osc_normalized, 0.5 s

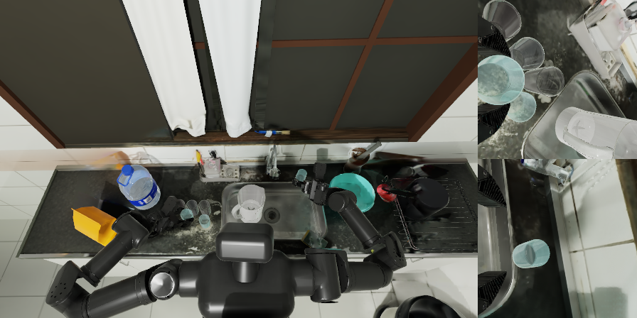R 516 -311 123, 65 10 -75, -7 -98 -18, 79. L 330 277 138, 44 -44 -78, -71 -71 0, 55. Camera -113 4 1321, 54 1 -84, -1 -100 -2

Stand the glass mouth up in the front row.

[0.101, -0.055, -0.067, -0.178, -0.020, 0.011, -0.51, -0.005, 0.002, -0.173, -0.002, -0.002, -0.002, 0.72]
